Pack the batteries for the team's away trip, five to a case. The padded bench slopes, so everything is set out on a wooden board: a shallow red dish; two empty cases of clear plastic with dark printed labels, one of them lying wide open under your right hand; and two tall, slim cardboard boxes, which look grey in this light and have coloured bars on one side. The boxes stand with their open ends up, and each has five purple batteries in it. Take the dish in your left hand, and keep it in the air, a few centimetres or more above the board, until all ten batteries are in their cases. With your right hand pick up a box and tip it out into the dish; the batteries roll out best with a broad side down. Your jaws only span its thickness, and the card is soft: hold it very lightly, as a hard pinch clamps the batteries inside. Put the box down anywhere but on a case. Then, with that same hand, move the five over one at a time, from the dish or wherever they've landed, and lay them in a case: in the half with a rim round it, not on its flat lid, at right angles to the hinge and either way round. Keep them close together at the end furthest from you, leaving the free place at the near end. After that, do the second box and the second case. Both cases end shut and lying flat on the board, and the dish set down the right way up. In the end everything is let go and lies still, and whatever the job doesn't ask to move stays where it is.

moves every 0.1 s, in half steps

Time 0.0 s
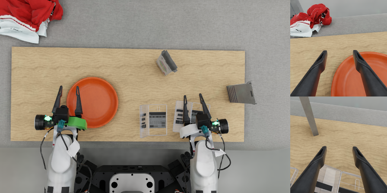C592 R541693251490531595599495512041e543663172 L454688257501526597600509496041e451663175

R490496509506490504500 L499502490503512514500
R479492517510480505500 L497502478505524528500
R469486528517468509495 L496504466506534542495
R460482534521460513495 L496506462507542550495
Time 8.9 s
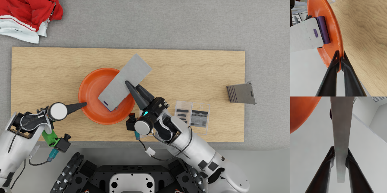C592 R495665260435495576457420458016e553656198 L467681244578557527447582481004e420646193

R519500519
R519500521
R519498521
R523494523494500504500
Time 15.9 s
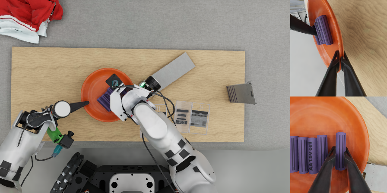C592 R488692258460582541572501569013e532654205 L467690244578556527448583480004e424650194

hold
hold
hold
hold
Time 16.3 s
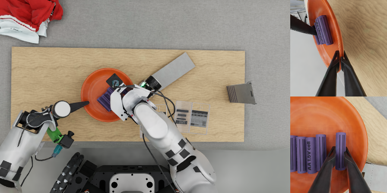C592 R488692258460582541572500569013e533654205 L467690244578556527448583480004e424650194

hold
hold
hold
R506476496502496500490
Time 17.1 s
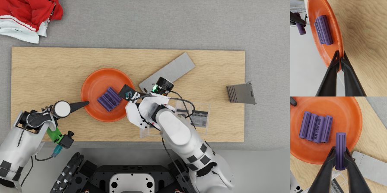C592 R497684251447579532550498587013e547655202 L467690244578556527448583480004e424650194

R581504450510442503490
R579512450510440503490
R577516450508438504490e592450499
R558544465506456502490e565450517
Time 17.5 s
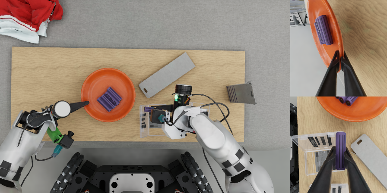C592 R512687241434574511508492599013e564650199 L467690244578556527448583480004e424650194

R545570484504476498490
R520566491500488498490
R506554498
R496528498
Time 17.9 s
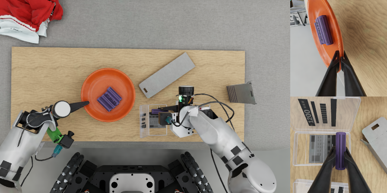C592 R516699239434575507500491600013e564649201 L467690244578556527448583480004e424650194

R498508500e499494510
Re502492508
hold
hold
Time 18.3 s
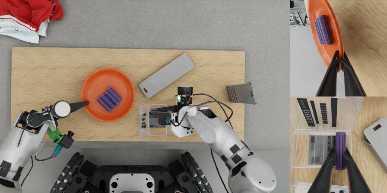C592 R516700239434575506500492600013e564648202 L467690244578556527448583480004e424650194

hold
hold
hold
R494502500
R490504501500496500490
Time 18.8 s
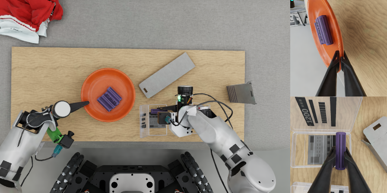C592 R515700239434575506500492600013e563648203 L467690244578556527448583480004e424650194

R492508500
R496510500
R500514500e497488518
R502516502e495486520
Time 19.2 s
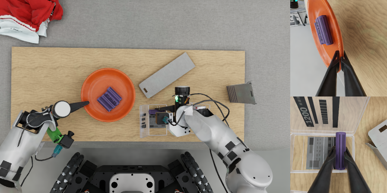C592 R515703239433574505498492600013e562647205 L467690244578556527448583480004e424650194

R506510504
R498506500
R496502500500500502514
R496500500500500500505
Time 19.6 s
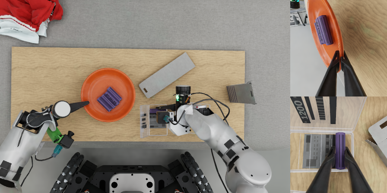C592 R515704239433574505498492600015e561647206 L467690244578556527448583480004e424650194

Re501488512
Re501488512
R502498502
R500498500
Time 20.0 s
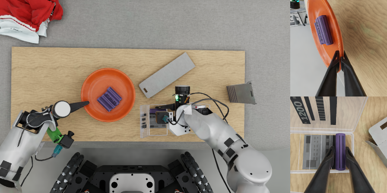C592 R515704239434575505498492600018e561646207 L467690244578556527448583480004e424650194

hold
hold
hold
hold
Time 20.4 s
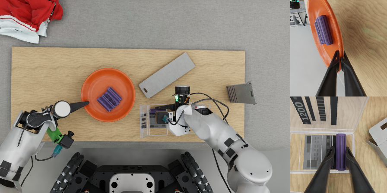C592 R515704239434575505498492600018e562645207 L467690244578556527448583480004e424650194

hold
R500472502
R500446500500502500500
R492422502500510500500
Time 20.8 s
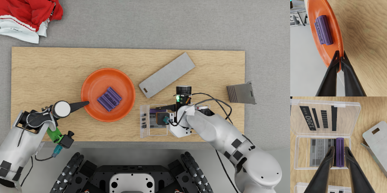C592 R514696239434575506500493600018e565643207 L467690244578556527448583480004e424650194

R480408505500516500500
R444434509496538496500
R414468511492558494500e461518518
R398484501488558499500
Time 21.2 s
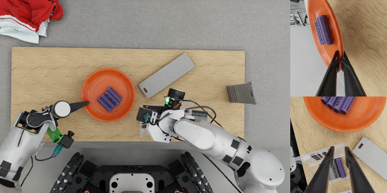C592 R502685242442578525534496594018e563643208 L467690244578556527448583480004e424650194

R398488503490558497500
R398496503490556497500
R404504505492552498500
R432514502494530498500
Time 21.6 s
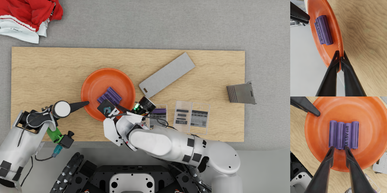C592 R483685243458581540568499573018e544649211 L467690244578556527448583480004e424650194

R456524496496508500500
R480516499e473512487
R492504496e489508491
hold
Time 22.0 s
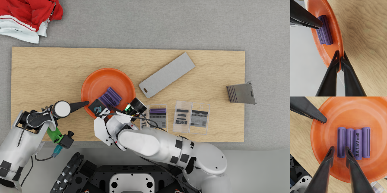C592 R479687243458582540570500572018e538650210 L467690244578556527448583480004e424650194

hold
hold
R498508498
R496516498
R494514500
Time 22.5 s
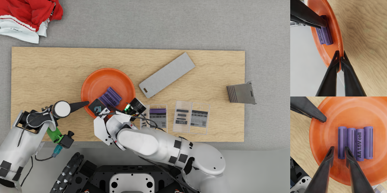C592 R478689243459582540570500572018e537651209 L467690244578556527448583480004e424650194

R496512500
R485506511
R475504519
R494500498
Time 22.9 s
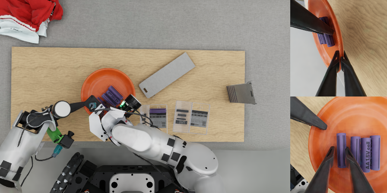C592 R475690245458582540570500572017e534650210 L467690244578556527448583480004e424650194

R517502473
R509510487
R488512509
R487502511500500500490
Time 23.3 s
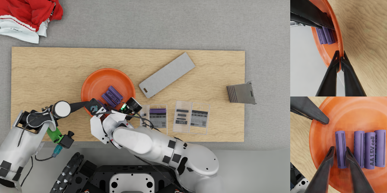C592 R476692243459582540570500572015e534651209 L467690244578556527448583480004e424650194

R494498504500500500490
R498498500500500500494
R498498500500498500495
R500498500500498500495
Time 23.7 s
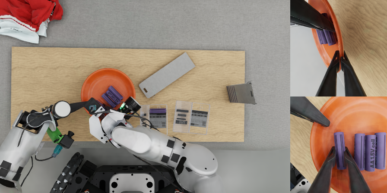C592 R475692244459582540569500572013e534651209 L467690244578556527448583480004e424650194

hold
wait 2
R508476500502496500490
R516452497502492502490
R552462489506474504490
